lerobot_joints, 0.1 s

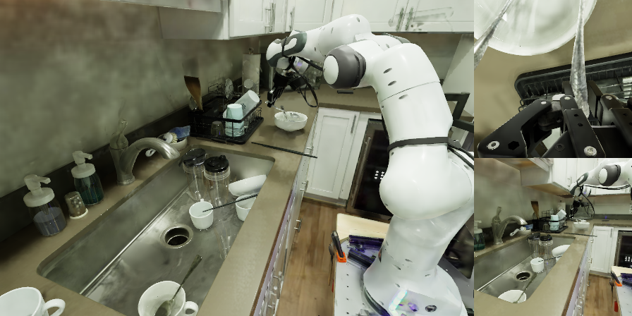R joints -47 37 -11 -70 22 125 -48, 508 -642 136, 34 -15 -93, 26 96 -6, 20. Camera 232 539 479, 32 -82 -47, -93 -36 0
{"j1.pos": -46.9, "j2.pos": 37.3, "j3.pos": -11.1, "j4.pos": -69.8, "j5.pos": 21.8, "j6.pos": 124.9, "j7.pos": -48.3, "grip.pos": 23}

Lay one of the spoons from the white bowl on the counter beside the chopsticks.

{"j1.pos": -39.5, "j2.pos": 25.3, "j3.pos": -12.5, "j4.pos": -87.7, "j5.pos": 13.0, "j6.pos": 125.0, "j7.pos": -49.1, "grip.pos": 0}
